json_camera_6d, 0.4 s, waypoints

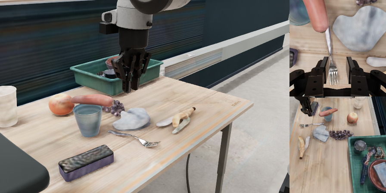R -38 -33 722, -7 91 41, 64 -27 72, 25. Camera 409, 0 -92 -40
{"arm": {"position": [-0.038, -0.033, 0.722], "rotation": [-0.768, -0.310, 0.560, 0.637, -0.273, 0.721], "gripper": 0.025}}

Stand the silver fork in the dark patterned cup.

{"arm": {"position": [-0.036, 0.014, 0.709], "rotation": [-0.834, -0.281, 0.475, 0.548, -0.328, 0.769], "gripper": 0.025}}
